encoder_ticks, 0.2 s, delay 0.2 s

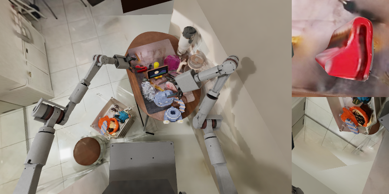R joints 160 -92 -81 -76 49 136 84, 510 -137 265, 0 64 -77, -72 -53 -44, 78. L joints -161 -89 -33 37 94 59 48, 777 4 67, 26 -68 -69, -93 -37 1, 77. Camera 284 -37 958, 27 -1 -96, -3 -100 0
3874,1006,1121,1182,2603,3598,3001,78,215,1040,1671,2465,3115,2716,2598,77

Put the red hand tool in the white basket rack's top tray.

3874,1006,1121,1182,2603,3598,3001,78,213,970,1716,2365,3150,2691,2586,78
